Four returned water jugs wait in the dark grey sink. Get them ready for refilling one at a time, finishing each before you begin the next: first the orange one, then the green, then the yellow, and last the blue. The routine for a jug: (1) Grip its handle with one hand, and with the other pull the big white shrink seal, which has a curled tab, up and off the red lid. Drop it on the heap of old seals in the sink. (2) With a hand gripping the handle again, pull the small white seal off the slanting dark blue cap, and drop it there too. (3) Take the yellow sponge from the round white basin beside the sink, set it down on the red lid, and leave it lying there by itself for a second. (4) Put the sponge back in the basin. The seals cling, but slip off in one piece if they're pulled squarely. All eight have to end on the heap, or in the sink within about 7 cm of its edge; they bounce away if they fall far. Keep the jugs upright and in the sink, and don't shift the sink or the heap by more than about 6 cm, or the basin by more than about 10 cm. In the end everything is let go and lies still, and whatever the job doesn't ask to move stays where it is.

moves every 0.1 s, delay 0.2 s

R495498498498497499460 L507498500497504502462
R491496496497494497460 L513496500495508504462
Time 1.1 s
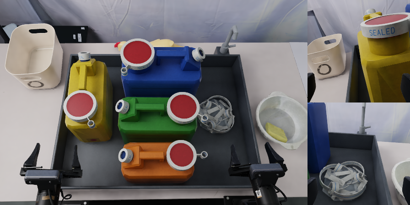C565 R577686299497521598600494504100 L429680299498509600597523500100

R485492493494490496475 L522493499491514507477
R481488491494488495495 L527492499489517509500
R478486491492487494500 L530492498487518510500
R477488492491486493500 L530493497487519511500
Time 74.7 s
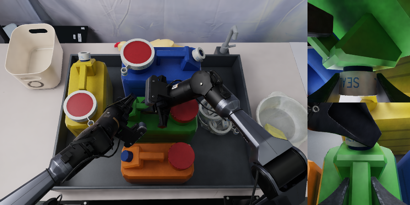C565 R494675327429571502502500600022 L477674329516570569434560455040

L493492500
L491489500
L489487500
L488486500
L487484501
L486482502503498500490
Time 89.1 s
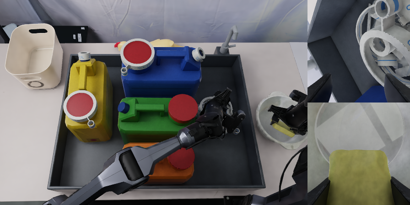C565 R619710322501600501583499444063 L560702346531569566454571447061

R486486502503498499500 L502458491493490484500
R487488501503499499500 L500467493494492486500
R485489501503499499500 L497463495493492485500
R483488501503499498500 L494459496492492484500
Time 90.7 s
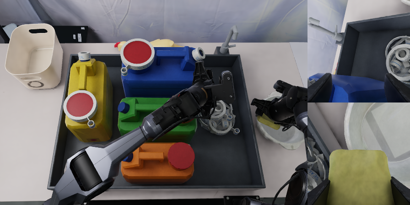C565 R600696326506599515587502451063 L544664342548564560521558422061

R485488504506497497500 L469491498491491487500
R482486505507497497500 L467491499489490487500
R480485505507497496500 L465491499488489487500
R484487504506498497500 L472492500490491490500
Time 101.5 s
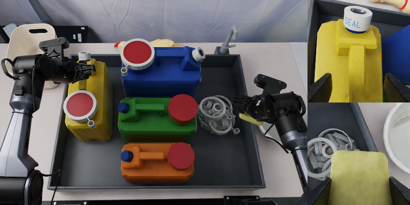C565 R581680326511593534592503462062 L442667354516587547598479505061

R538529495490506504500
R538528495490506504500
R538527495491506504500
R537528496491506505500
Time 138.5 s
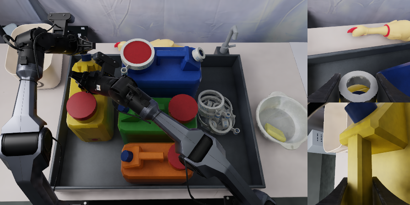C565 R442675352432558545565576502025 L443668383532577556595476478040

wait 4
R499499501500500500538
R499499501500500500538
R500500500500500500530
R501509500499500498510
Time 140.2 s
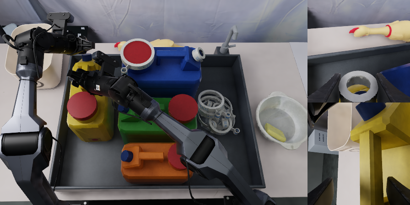C565 R443670349432557545565576502062 L442668383530577556595478478040

R522462492500504500500 L512489496505506509490
R527465498500504501500 L512487495506506510490
R532469504500505501500 L512487495507507511490
R536472508499506500500 L513486496507507512490
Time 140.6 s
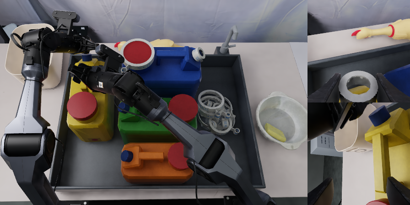C565 R448659346433557547565576500062 L445667384526577558596487475040

R539475513499506500500 L515486495507507512490
R541478515498505501500 L516486495507507512490
R540480515499504501500 L515485495507507512490
R541483516499504501500 L517484495507507512490
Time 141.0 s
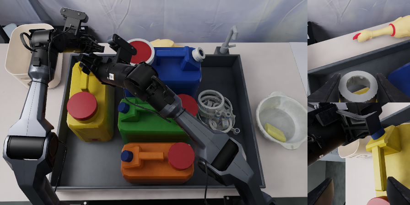C565 R457649347435556551564577498062 L448665383521576561595499468040

R542485517499504500500 L518483495506507513490
R541487517500503500500 L519481495507507512490
R542490518500503499500 L521477495507506512490
R543493517500503499500 L522478495506506512490
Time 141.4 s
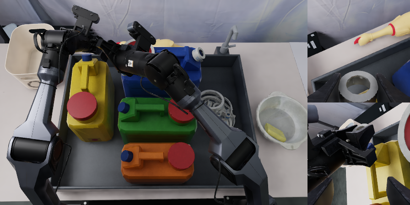C565 R471643354437556554563578493062 L454661383515574565591516461040

R541495517500503498500 L522477495506505511490
R542498516500503498500 L523481495505504510490
R544499515501502497500 L525486496504503510490
R543501513501502497500 L525489497504503510490
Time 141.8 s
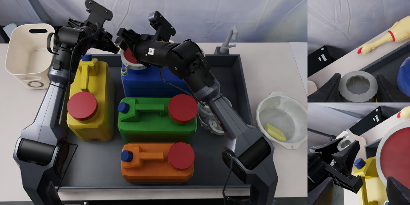C565 R484641360439556556563577491062 L461653383511570571585531457040

R544500510501502496500 L527491497504503509490
R545500507500502496500 L528491498504503508490
R544500505500502495500 L528492499504503508490
R545502500499502494500 L530495498504504508490
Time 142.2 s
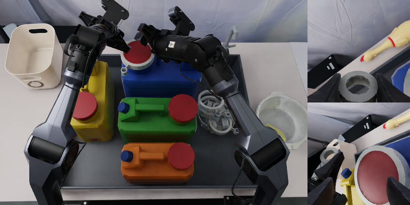C565 R497642364443559558566574489062 L470648383507566575579542456040

R546504495497502493500 L531497498504504508490
R544505492497501493500 L531499497504504508490
R544505489496502493500 L532500496505504508490
R544505486495503493500 L532500495505504508490
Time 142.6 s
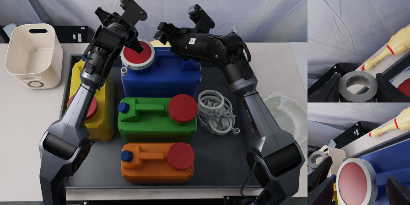C565 R512642365449563559570570487062 L481645384506561579573552455040

R543506485494503494500 L532500495506503508490
R543510485494504493500 L532500495506504508490
R543515485493504492500 L531501495506504508490
R541518485493504493500 L530500495506504508490
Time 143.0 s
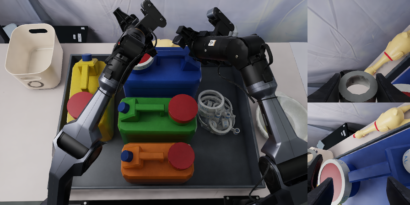C565 R525644362455569557574564481062 L491646383505557582565561454040

R541522486493503493500 L528500495506504507490
R539525487493502493500 L526501495505504507490
R537526488493502493500 L524501495505505507490
R536528487492502494500 L524500492505505507490
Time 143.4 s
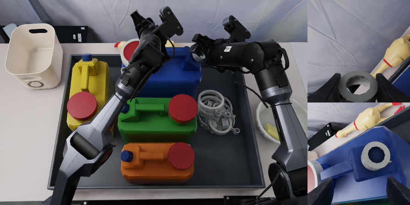C565 R536648358461575554577558475062 L500646382505552585558568455040

R536529486492502494500 L524499489504506506490
R535528486493501495500 L524499487504506506490
R535528485493501495500 L523500481503506505490
R535527484493501495500 L522499475503507505490
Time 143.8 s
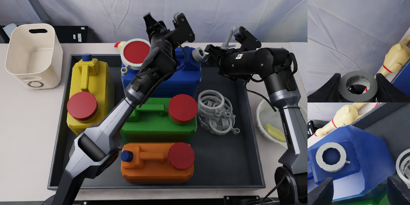C565 R549658354468582548580550468062 L509646379507548588551574456040

R534525484493502495500 L520493471503507503490
R534525483493502495500 L519490465503508500490
R535525483493502495500 L518492460503508499490
R535524483493502495500 L517495460502508499490
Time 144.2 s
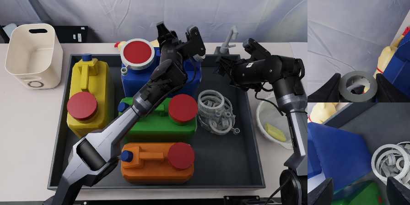C565 R559667349473587542582543463062 L516649372511547587542578453040

R535523482493502495500 L519500461502508499490
R535523482493502495500 L521505462501507499490
R534523482493501495500 L521508464501507499490
R533523482492501495500 L526510470501505498490
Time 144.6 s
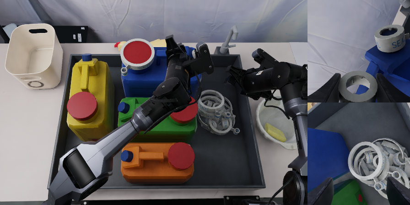C565 R570675345478591536583537458062 L523650360518546587537578450040

R533523482492501495500 L530511475501504498490
R532522482492502496500 L531512479501503498490
R531522482492502496500 L534519484
R531523482491502496500 L535522488
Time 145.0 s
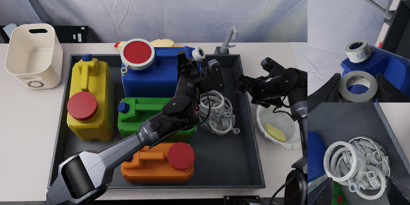C565 R580682340484594530584529454062 L532653351525545586536578448040

R529523483491501496500 L533522490499500500490
R529524483491501497500 L530525493
R529525482491501497500 L527528496
R529524483491501497500 L525530497498498500490
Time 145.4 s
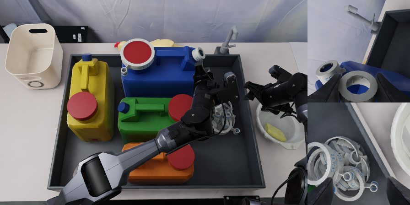C565 R588687336488596525584523451062 L543660347527545585535578448040

R530523483491502497500 L522533499498498500490
R531523483491502497500 L519535501497498501490
R530522483492502497500 L516535502497498501490
R531523482492502497500 L513538504496498501490
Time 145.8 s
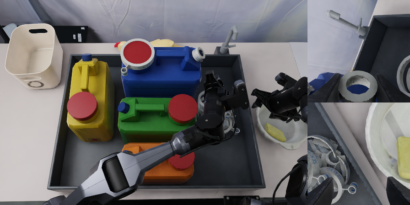C565 R598694331492598517584516448062 L554672347528547584535577446040

R530522483492501497500 L510538503496498501490
R528521484492501497500 L507535503496498500490
R522517487494501498500 L505527502497499500490
R519515489495501498500 L504520501
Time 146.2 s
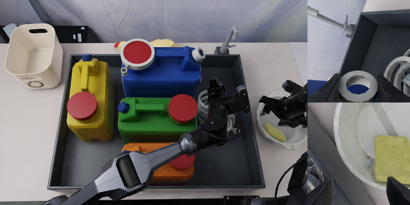C565 R607700326496599509584509446062 L558684349526550583534576444040

R517514490496501498500 L504515501
R516513490496501499500 L502513502499499499490
R513511491496501499500 L500513502
R511510492496501499500 L499512502
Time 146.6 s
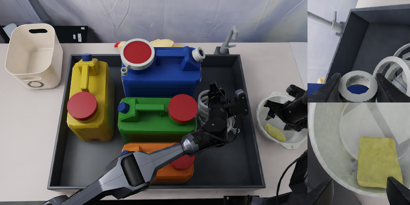C565 R612703324498600505583505445062 L560691349526551582534574442040

R510509493496501499500 L499509502
R510509493497501500500 L499509502499499500490
R510509493497501500500 L499510502
R509508493 L498509502
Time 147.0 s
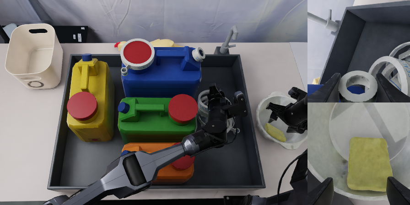C565 R616705322499600502583502445062 L561695349526552581535574442040

R507507494 L498505502
R505506495 L498501502
R503505496 L498501501
R502505496 L498501501
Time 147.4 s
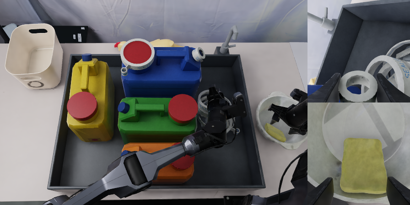C565 R618706321500600502583501444062 L561697349526552581535573442040

R502505496 L498501501
R502504497 L498500501
R501502498 L498500501
hold
hold
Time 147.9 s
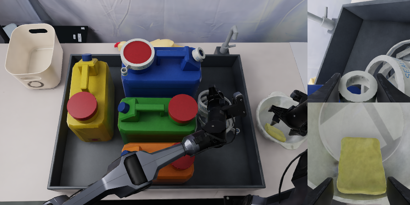C565 R618707320499600500583501444062 L561698350526552581535573442040

hold
R500500500500500500529 L499500500500500501522
R500500500500500500529 L499500500500500501522
R500500500500500500515 L499500500500500501518
hold
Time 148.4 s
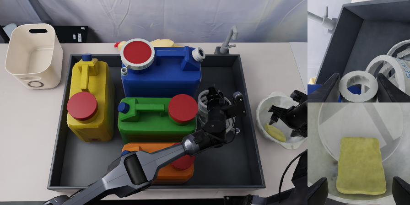C565 R618708320499600500583501444082 L561698350526552581535573442050

hold
hold
hold
R500508500
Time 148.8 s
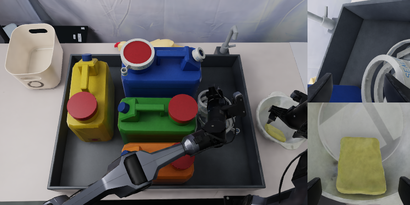C565 R618708320499600500583501444090 L560698350525553581535573442060

R500517500500501500500
R501523501
R501523501500502499500
R501520501
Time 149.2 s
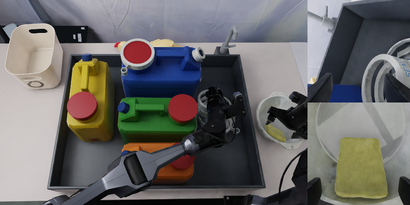C565 R618710320499600500583501444090 L560698350525553581534574442060

R501513501
R500510502
R500509502500502500500
R499509502
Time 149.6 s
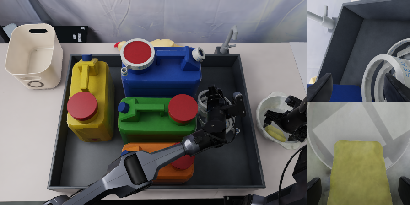C565 R618717320500600500583500444090 L560698350525553581534574442060

R499509501
R499509501
R499509501
R499507501
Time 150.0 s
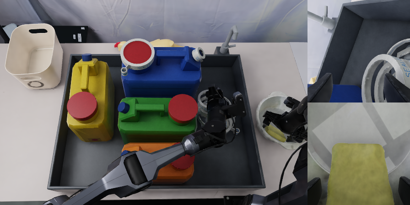C565 R619720320500600499582500443090 L560698350525553581534573442060

R499504501
hold
hold
hold
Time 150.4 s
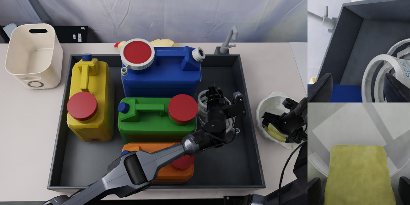C565 R619722320500600500582500443090 L560698350525553581534573442060

R499500501500501500495
R499500501500501500495
R499500500500501500492
R500500500500500500492
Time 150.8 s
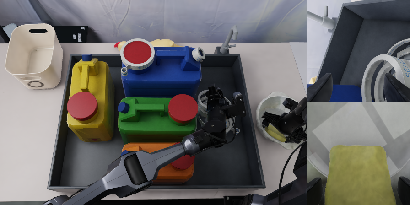C565 R619722320500600500581500442088 L560698350525553581534573442060

R500500500500500500492
R500499500500500500492
R500499500500500500492
R500500500500500500492
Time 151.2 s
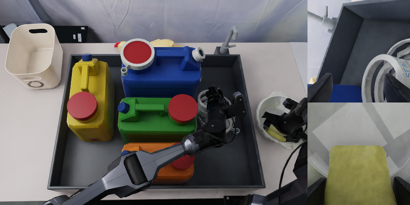C565 R619722320500600500581500441075 L560698350525553581534573442060

R500500500500500500492
R500499500500500500492
R500499500500500500492
R500500500500500500492
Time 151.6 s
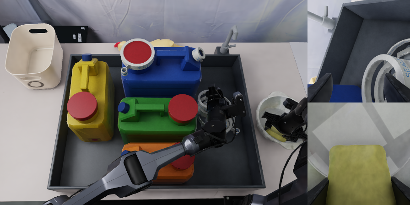C565 R619722320500600499581500441065 L560698350525553581534573442060

R500500500500500500495
R500500500500500500495
R500485500500500500506
R500470500
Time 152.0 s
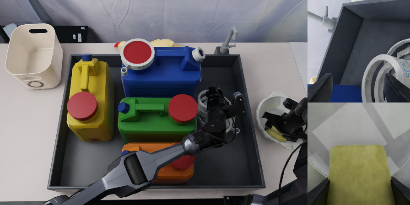C565 R619722320500600499581500441063 L560698350525553581534573442060

R500470500
R497462500502499500500 L501489497500502498500
R493457500502498500500 L503478495500503496500
R489461501502497500500 L501464494502504494500
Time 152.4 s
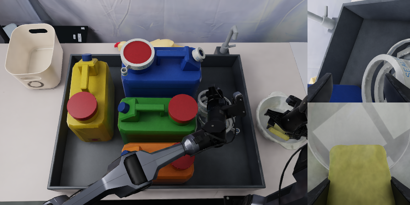C565 R619716320500600500581500441063 L560698350525553581534573442060

R486470503503496500500 L500453495503505492500
R483479504503496500500 L498448495504506491500
R487485504503497500500 L498459497503504493500
R485485504503497500500 L494461498504504493500
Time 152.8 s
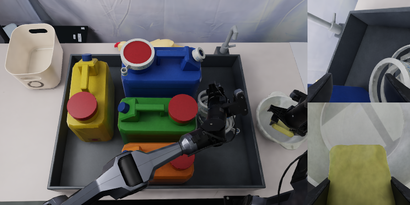C565 R617706320501600502582500443063 L560689348530551581536572441060

R483485504503497500500 L489461499504504492500
R480484504504496501500 L486457499504504491500
R484487502503497501500 L490462500504503492500
R481486502503497501500 L485464500504505493500
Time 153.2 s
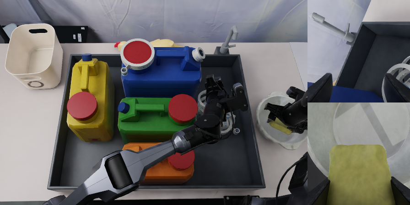C565 R613702322503600505585500447063 L557677348536547581539571442060

R477485502503496501500 L479466499503506494500
R473483503504495501500 L473464499503507493500
R479487502503496501500 L480470500503506494500
R476486502504495501500 L477475501502508494500
